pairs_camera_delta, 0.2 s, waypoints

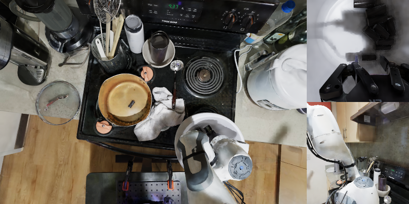R 267 152 823, 9 -7 99, -58 -82 -1, 54. Camera 861, 1 -11 -99

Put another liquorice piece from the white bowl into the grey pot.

position x=+1 y=+0 z=+7 rotation rx=+0.0 ry=+0.1 rz=-0.1 grip=-1
